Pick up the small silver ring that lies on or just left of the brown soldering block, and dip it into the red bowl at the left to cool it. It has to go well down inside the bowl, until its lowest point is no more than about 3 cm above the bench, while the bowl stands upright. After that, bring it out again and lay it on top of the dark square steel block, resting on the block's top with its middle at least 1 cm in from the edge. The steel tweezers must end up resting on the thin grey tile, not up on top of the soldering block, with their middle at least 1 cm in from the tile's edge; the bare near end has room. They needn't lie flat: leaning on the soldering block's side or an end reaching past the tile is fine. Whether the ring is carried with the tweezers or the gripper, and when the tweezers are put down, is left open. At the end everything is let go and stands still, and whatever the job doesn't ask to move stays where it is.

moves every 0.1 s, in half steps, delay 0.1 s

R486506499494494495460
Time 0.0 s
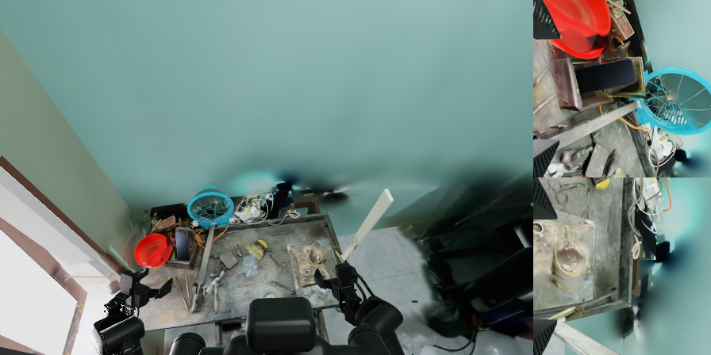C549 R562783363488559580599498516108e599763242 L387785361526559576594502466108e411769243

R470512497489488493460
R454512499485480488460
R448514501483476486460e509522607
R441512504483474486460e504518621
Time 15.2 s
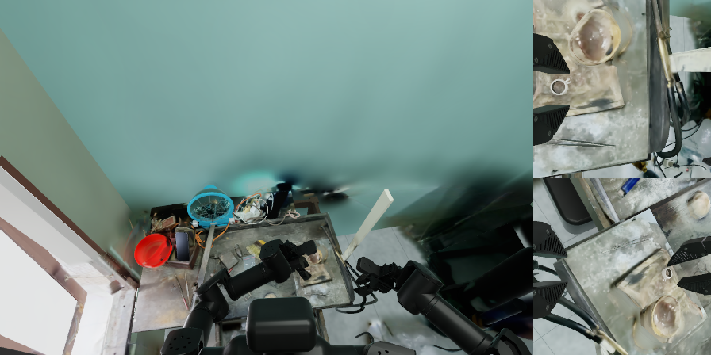C549 R589793343469594514541500591029e636707257 L542808367543590505511500401039e450757321

L506512501500500502500
L506512499
L504510498
L502506500e499492508
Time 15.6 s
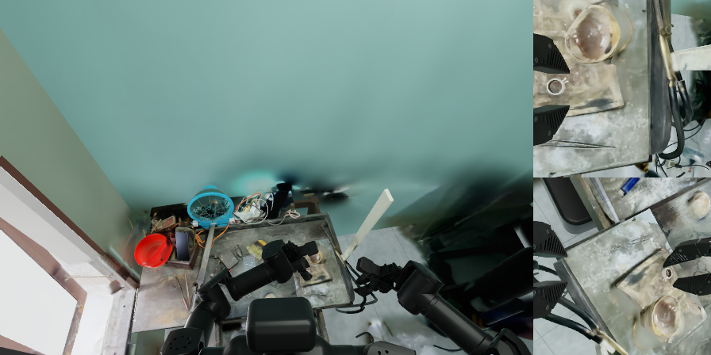C549 R589793343469594514541500591029e636707257 L544810367542590505511500401039e451757321

L502504500e497492508
L497500506
hold
hold
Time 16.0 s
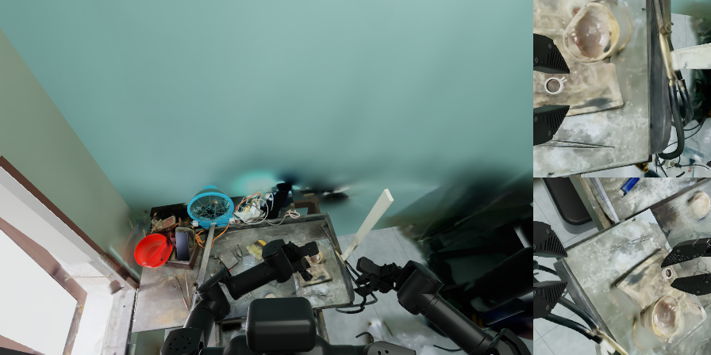C549 R589793343469594514541500591029e636707257 L544810367542590504511500401039e451756322

hold
L496504504
L494506503500502502500
L492508503
L494508503
L496508502
L498508500
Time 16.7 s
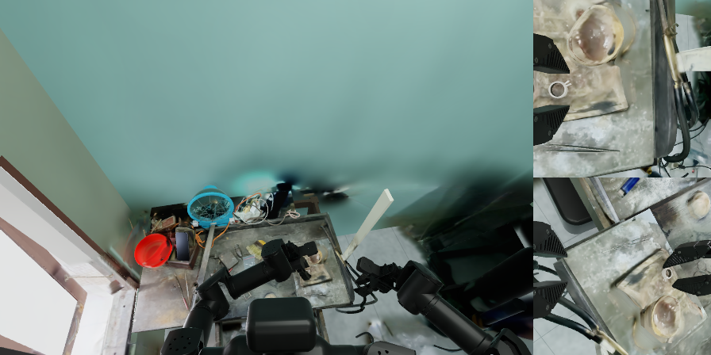C549 R589793343469594514541500591029e636707257 L542812368542591505510500400039e450756322

L500512498
L500514496
L500512496e493494505
L500508496e491492507
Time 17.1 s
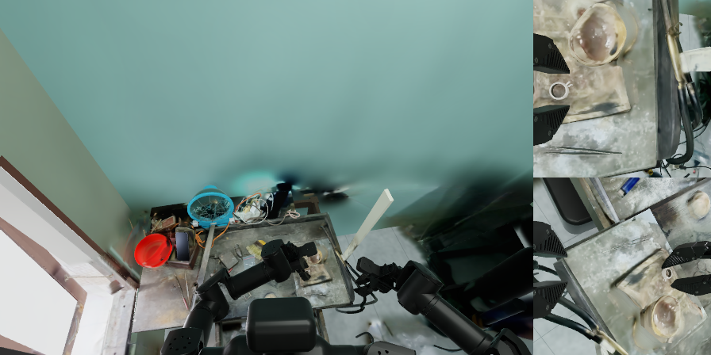C549 R589793343469594514541500591029e636707257 L543814367542591504510499400039e450756322

L496506504
L500506500
L500508498
L500510498
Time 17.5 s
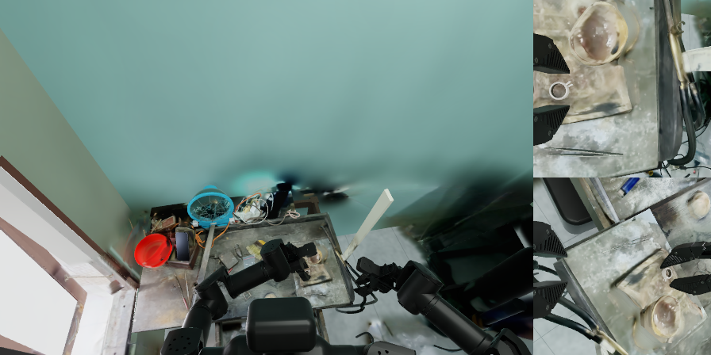C549 R589793343469594514541500591029e636707257 L542815368542591505510500400039e449756322

L500510496
L500510496
L500510496
L500512496e493494505
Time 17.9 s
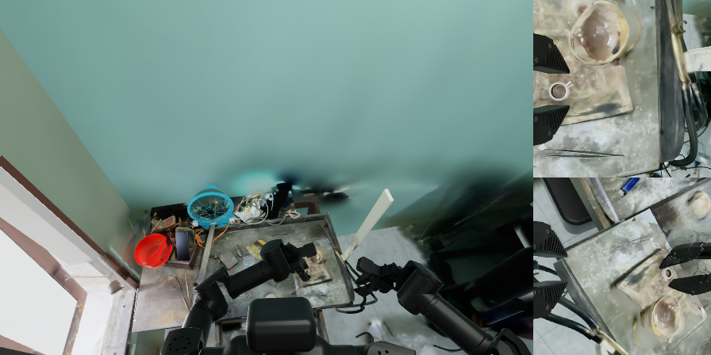C549 R589793343469594514541500591029e636707257 L542815368542591505510501400039e449756322

L500500500
L500500500500500500500
hold
hold
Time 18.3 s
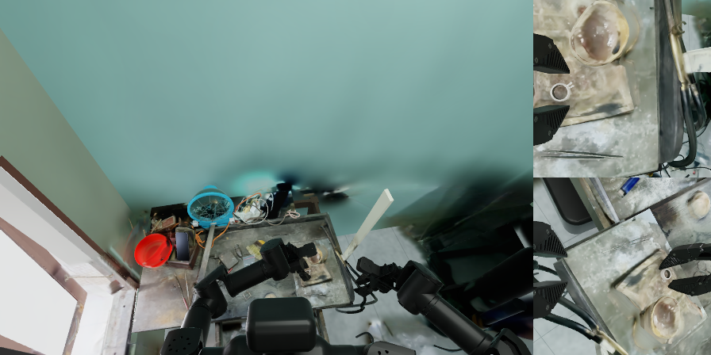C549 R589793343469594514541500591029e636707257 L543815369542591505510501401039e449755323

hold
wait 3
L500502498500500500462
L500502498500500500461
L498502502500500500471
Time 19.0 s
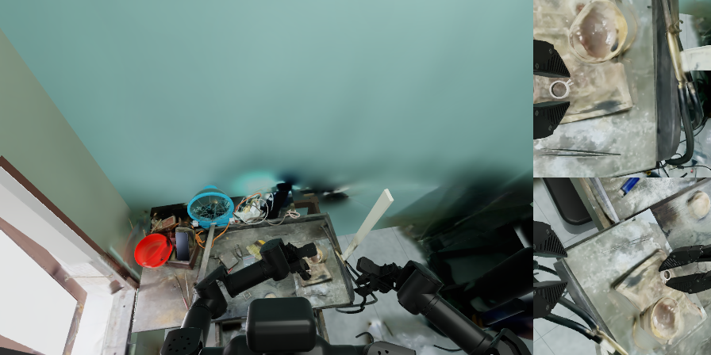C549 R589793343469594514541500591029e636707257 L543815368543590505510500400021e449755323

L498504502500500502480
L498504500500500502480
L496504500500500502480
L496504500
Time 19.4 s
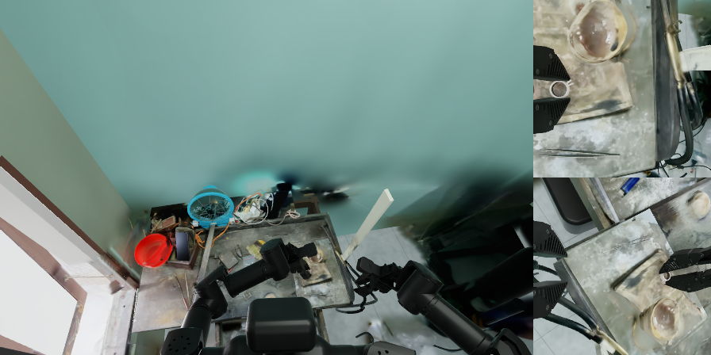C549 R589793343469594514541500591029e636707257 L544815368543590504509500400021e448755323

L496504500
L496504500
L496504500
L496504500
L496504500
L496504500
L496504500
L492488501500496500490
L488472501
L482448502502494496490
L476434504503492494490
L461436506503492492490
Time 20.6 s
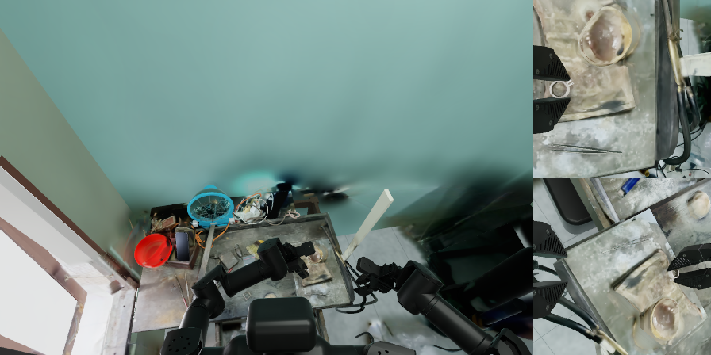C549 R589793343469594514541500591029e636707257 L539808368543590507515501401021e444755323

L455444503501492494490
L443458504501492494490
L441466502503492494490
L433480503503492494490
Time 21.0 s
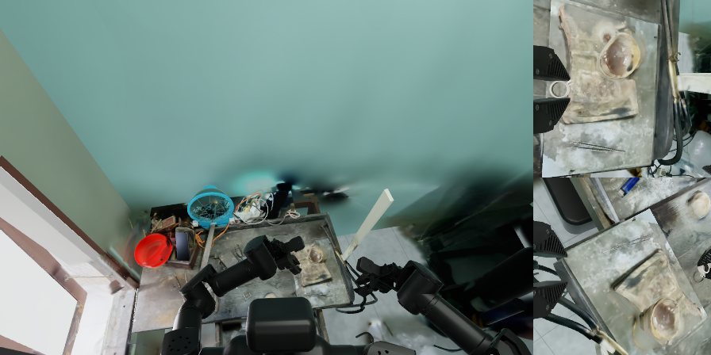C549 R589793343469594514541500591029e636707257 L527800370546588511521501402021e435755322

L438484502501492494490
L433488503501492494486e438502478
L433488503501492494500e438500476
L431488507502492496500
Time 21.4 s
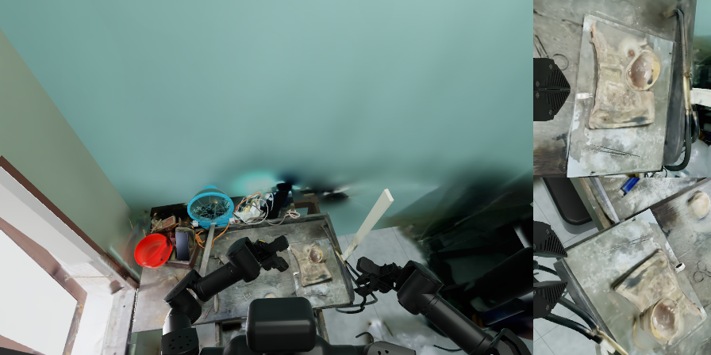C549 R589793343469594514541500591029e636707257 L515799370548587513526501403000e425756318

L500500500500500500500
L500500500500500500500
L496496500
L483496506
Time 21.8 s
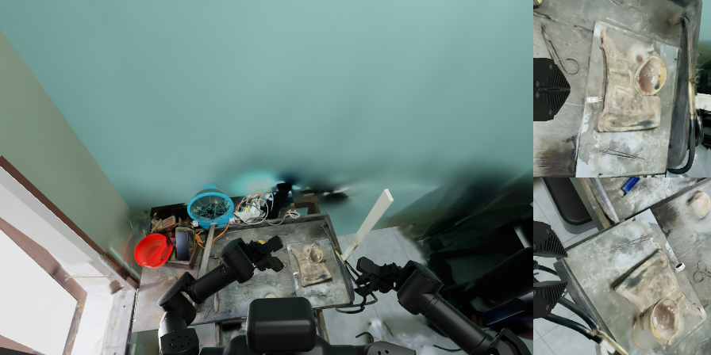C549 R589793343469594514541500591029e636707257 L509799371547587515529501404000e420757316

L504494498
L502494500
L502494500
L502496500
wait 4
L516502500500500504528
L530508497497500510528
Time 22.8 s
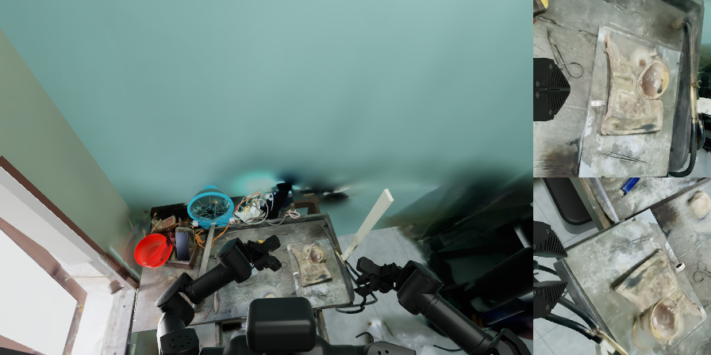C549 R589793343469594514541500591029e636707257 L511798370547587515528501404004e422756317

L549516497496502516524
L554520500496502518510
L557528498494502519500
L544532503496500522500e556424564
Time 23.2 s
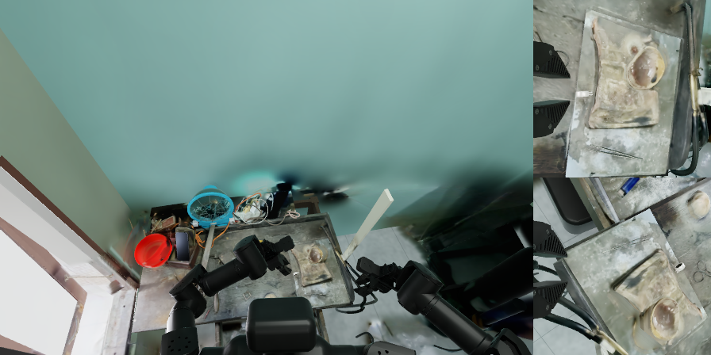C549 R589793343469594514541500591029e636707257 L521801368541591511526500403028e431752324

L527520511498498518500e545440547
L519522512499500514500
L509532507499498512500
L512532499497500510500
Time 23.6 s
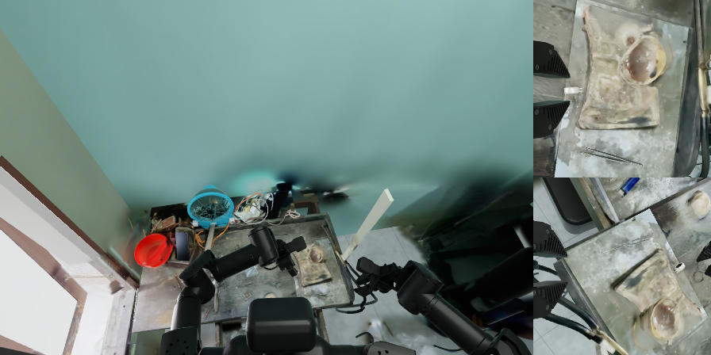C549 R589793343469594514541500591029e636707257 L528807369530595508526500403028e440742332

L508526501497500508500e525482511
L504518504499500506500e513478511
L499514508501500506500
L500516504
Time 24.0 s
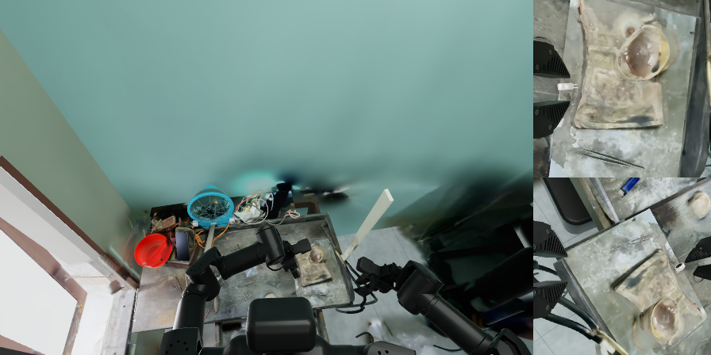C549 R589793343469594514541500591029e636707257 L529811369526596507525500403028e444740333

L500516502500500504500
L498516502499500506500e509480509
L500514502e509476511
L497512510502498504500
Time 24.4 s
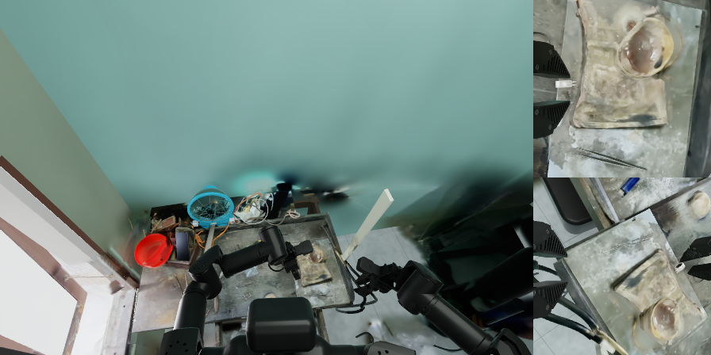C549 R589793343469594514541500591029e636707257 L530813369524597506525500403028e446738334

L495512506500498504500
L498508500
L498504502e501488506
Le499488506
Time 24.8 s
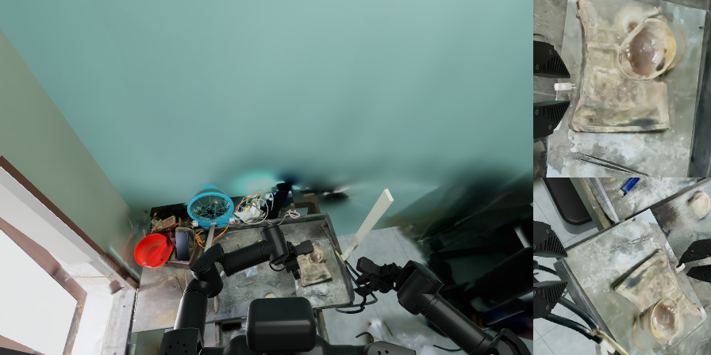C549 R589793343469594514541500591029e636707257 L530814368523597505525499403028e447737335

L493502507
L494502503
hold
hold
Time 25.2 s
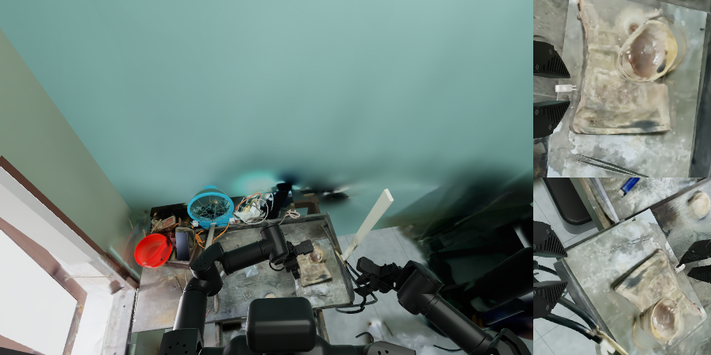C549 R589793343469594514541500591029e636707257 L529814369522597506525500403028e447736335

hold
hold
hold
hold
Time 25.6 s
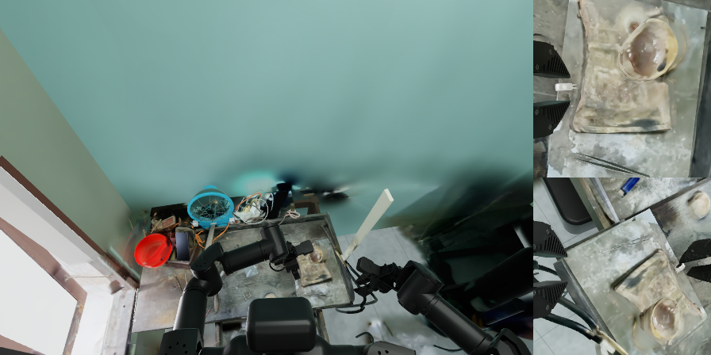C549 R589793343469594514541500591029e636707257 L529814369522597506525500403028e447736335

L500504502
L498508504
L496512504498498502500
L496510504
L500508502e499482508
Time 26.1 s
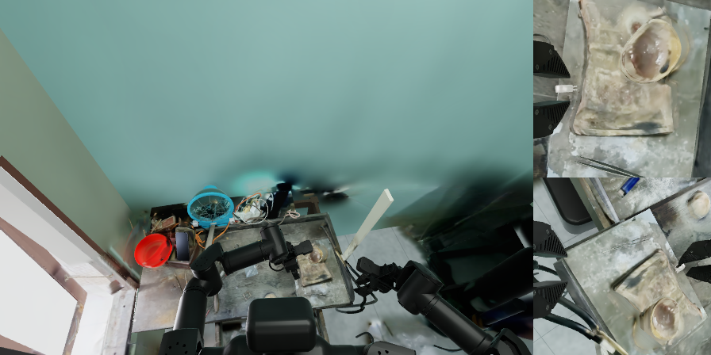C549 R589793343469594514541500591029e636707257 L529816369522597505526500404028e447735336

L500510500e497478510
L493512507
L496512504
L500512500
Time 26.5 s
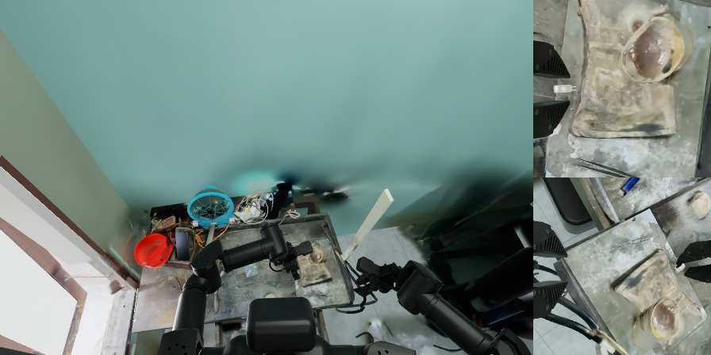C549 R589793343469594514541500591029e636707257 L529818370522597506526500404028e447733336

L500512500
L500512496e500488504
L500512496e499484506
L495510506
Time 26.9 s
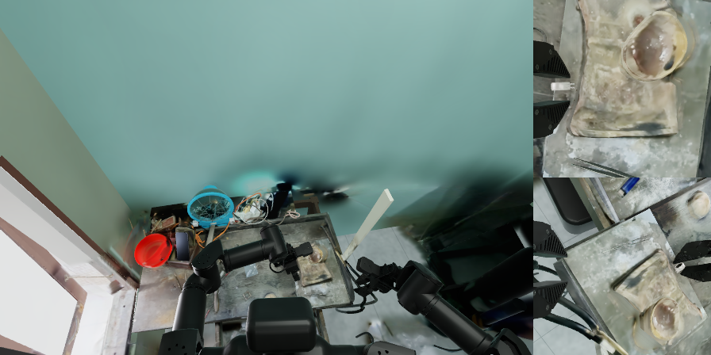C549 R589793343469594514541500591029e636707257 L529820369522597505526499403028e447732337

L498506504
L500506500
L502506500
L500508498
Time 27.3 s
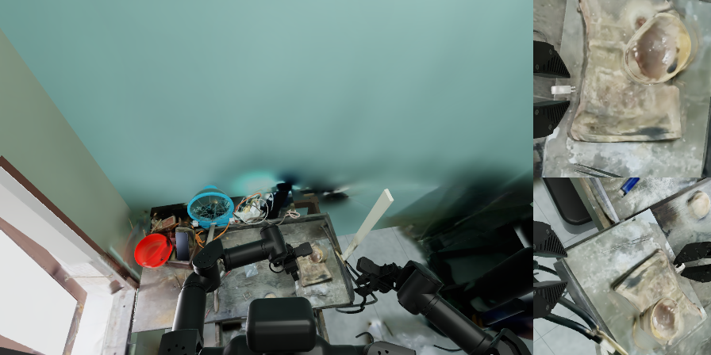C549 R589793343469594514541500591029e636707257 L529821370522597506526500404028e447732337

L500510498
L500508498e502494502
L500506498e500492502
hold
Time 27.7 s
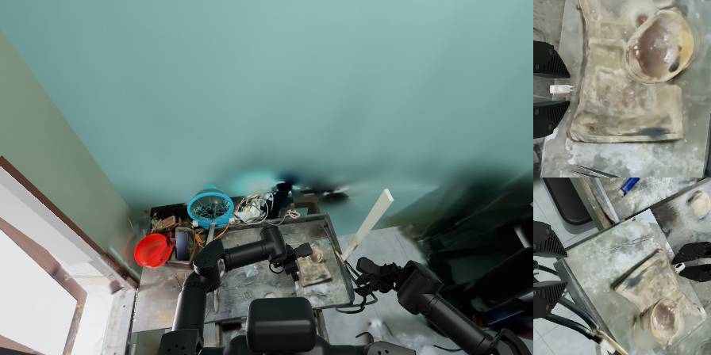C549 R589793343469594514541500591029e636707257 L529822369522597505526499404028e447731337

hold
hold
hold
L500500500502498500472
L500500498500498500472
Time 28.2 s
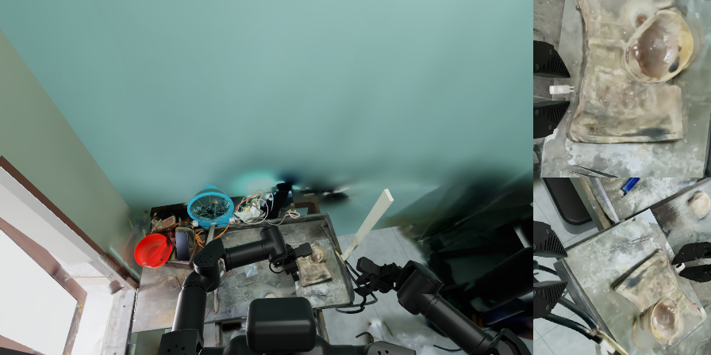C549 R589793343469594514541500591029e636707257 L529822370522597507527501404021e447731337

L501502494498500500480
L498502496498500500492
L498502496500500500492
L498502496500500500492
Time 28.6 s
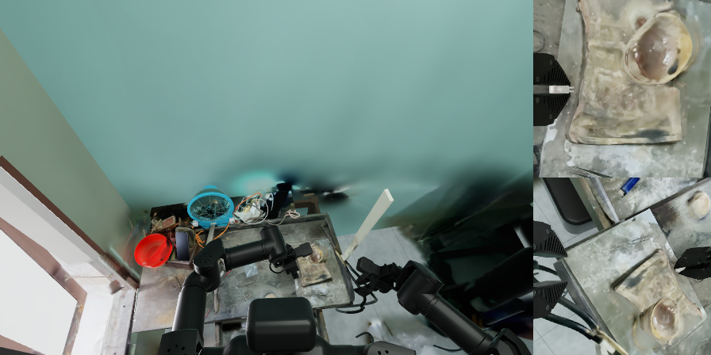C549 R589793343469594514540500591029e636707257 L529822370522597506527500404009e447731337

L500502496
hold
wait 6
L496486498500498498492
L494470497500496496492
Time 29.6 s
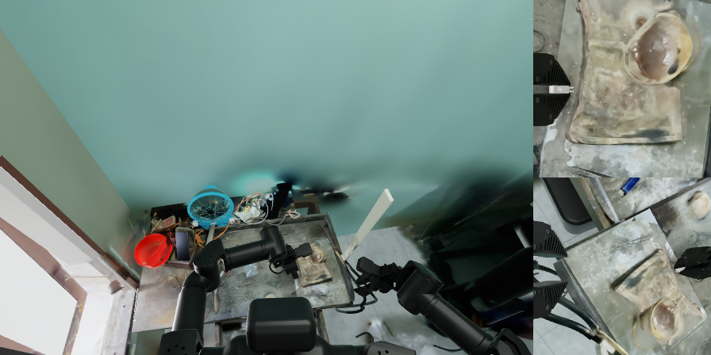C549 R589793343469594514540500591029e636707257 L529822369522597506527500404009e445731337

L491446505505494492492
L491430507505494490492
L483428508505494490492
L475430509507494489492
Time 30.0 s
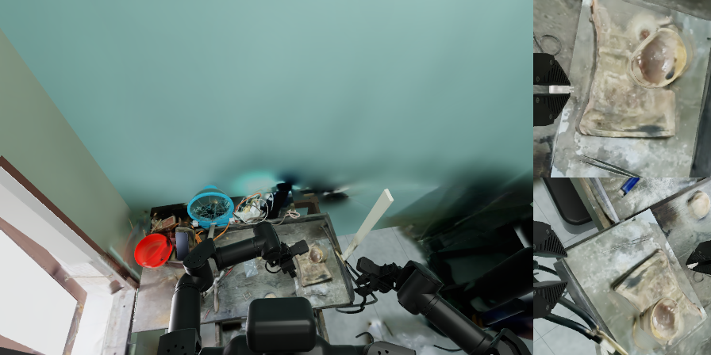C549 R589793343469594514540500591029e636707257 L525811369526596508532500405009e437730337

L463438512507492489492e428472499
L453448509507492491492e424468494
L442458516509494493492
L440466512507494491492
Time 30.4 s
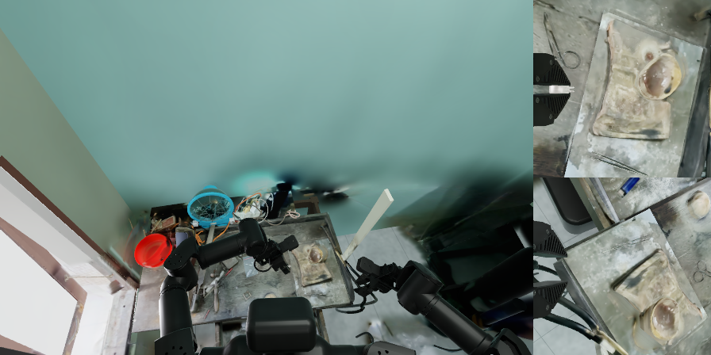C549 R589793343469594514540500591029e636707257 L515802370531594513537500407009e423727335

L439476510507494489492
L437484508507494489492
L433490505505492490492
L435488507505492490492
